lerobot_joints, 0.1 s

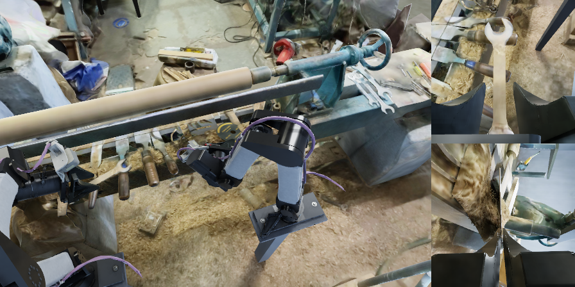R joints 51 102 26 27 66 -39, 286 -217 45, 88 -36 -31, 25 -20 95, 3. L joints 13 70 49 -65 63 86, 214 220 155, 23 -86 -45, -97 -25 -1, 40. Camera -208 -9 854, 52 -16 -84, -30 -95 0
{"right_j1.pos": 51.1, "right_j2.pos": 102.4, "right_j3.pos": 26.0, "right_j4.pos": 27.2, "right_j5.pos": 65.8, "right_j6.pos": -38.8, "right_grip.pos": 3, "left_j1.pos": 12.8, "left_j2.pos": 69.9, "left_j3.pos": 48.8, "left_j4.pos": -65.0, "left_j5.pos": 62.9, "left_j6.pos": 86.0, "left_grip.pos": 47}

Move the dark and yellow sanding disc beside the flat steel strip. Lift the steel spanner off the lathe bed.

{"right_j1.pos": 51.5, "right_j2.pos": 109.2, "right_j3.pos": 25.2, "right_j4.pos": 35.3, "right_j5.pos": 70.5, "right_j6.pos": -43.9, "right_grip.pos": 0, "left_j1.pos": 12.7, "left_j2.pos": 70.2, "left_j3.pos": 48.6, "left_j4.pos": -65.2, "left_j5.pos": 63.0, "left_j6.pos": 86.0, "left_grip.pos": 0}
